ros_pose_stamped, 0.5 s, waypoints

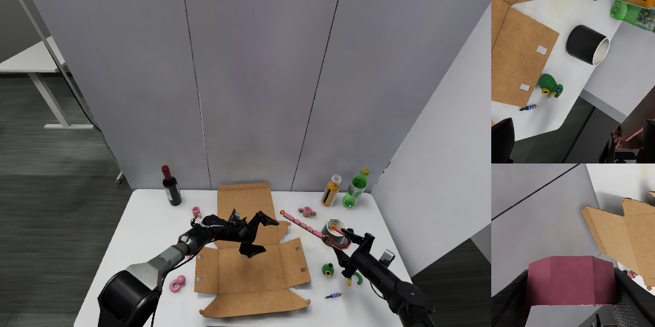R 314 -261 258, 86 36 -36, -48 38 -79, 55. L 341 -35 220, 21 -82 -53, 50 -38 78, 98. Camera -46 32 945, 71 2 -71, 3 -100 1
right_pose: {position: {x: 0.3136, y: -0.2611, z: 0.2576}, orientation: {x: -0.532, y: 0.629, z: -0.173, w: 0.540}}
right_gripper: {position: 0.0551}
left_pose: {position: {x: 0.3412, y: -0.0352, z: 0.2200}, orientation: {x: 0.828, y: 0.281, z: -0.035, w: 0.483}}
left_gripper: {position: 0.0981}

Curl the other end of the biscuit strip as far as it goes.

right_gripper: {position: 0.0495}
left_pose: {position: {x: 0.3484, y: -0.0526, z: 0.2083}, orientation: {x: 0.828, y: 0.274, z: -0.034, w: 0.488}}
left_gripper: {position: 0.0994}
